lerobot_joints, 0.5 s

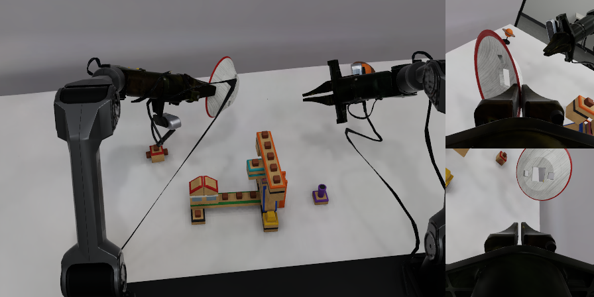R joints -8 127 -74 87 56 -8, 468 -159 162, 37 81 -46, 68 10 73, 4. L joints -5 132 -92 -78 62 -85, 477 76 198, 23 -90 -38, -86 -37 36, 3. Camera -489 151 1047, 68 -7 -73, -11 -99 0
{"right_j1.pos": -7.7, "right_j2.pos": 126.9, "right_j3.pos": -73.8, "right_j4.pos": 86.5, "right_j5.pos": 56.0, "right_j6.pos": -7.6, "right_grip.pos": 4, "left_j1.pos": -5.5, "left_j2.pos": 131.9, "left_j3.pos": -91.6, "left_j4.pos": -78.4, "left_j5.pos": 61.5, "left_j6.pos": -85.1, "left_grip.pos": 3}

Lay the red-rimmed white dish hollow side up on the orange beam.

{"right_j1.pos": -15.5, "right_j2.pos": 118.2, "right_j3.pos": -62.7, "right_j4.pos": 82.8, "right_j5.pos": 52.0, "right_j6.pos": -20.5, "right_grip.pos": 3, "left_j1.pos": -5.9, "left_j2.pos": 129.9, "left_j3.pos": -87.9, "left_j4.pos": -78.3, "left_j5.pos": 63.3, "left_j6.pos": -71.6, "left_grip.pos": 0}
